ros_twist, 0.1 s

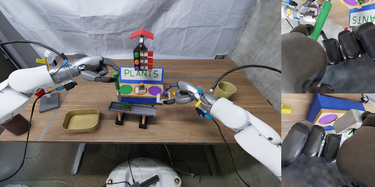R 452 -88 153, 7 61 -79, -99 12 0, 49, tips -75 -137 221, -75 -199 222, -31 -144 124, -10 -148 122, 4 -150 110. L 428 124 291, -21 -83 -52, 97 -25 1, 13, tips -47 149 222, -46 172 223, -23 143 133, -4 147 129, 10 155 118. Camera 42 15 612, 69 3 -73, 3 -100 -1

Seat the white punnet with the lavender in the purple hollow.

right_twist: {linear: {x: 0.152, y: 0.036, z: -0.019}, angular: {x: 0.03, y: 0.04, z: 0.12}}
right_gripper: {position: 0.032}
right_thumb: {thumb_x: 0.000, thumb_y: 0.000, thumb_z: 0.000}
right_index: {index_x: 0.000, index_y: 0.000, index_z: 0.000}
right_middle: {middle_x: 0.000, middle_y: 0.000, middle_z: 0.000}
right_ring: {ring_x: 0.000, ring_y: 0.000, ring_z: 0.000}
right_little: {little_x: 0.000, little_y: 0.000, little_z: 0.000}
left_twist: {linear: {x: 0.003, y: 0.007, z: -0.015}, angular: {x: 0.00, y: 0.00, z: 0.00}}
left_gripper: {position: 0.000}
left_thumb: {thumb_x: 0.000, thumb_y: 0.000, thumb_z: 0.000}
left_index: {index_x: 0.000, index_y: 0.000, index_z: 0.000}
left_middle: {middle_x: 0.000, middle_y: 0.000, middle_z: 0.000}
left_ring: {ring_x: 0.000, ring_y: 0.000, ring_z: 0.000}
left_little: {little_x: 0.000, little_y: 0.000, little_z: 0.000}
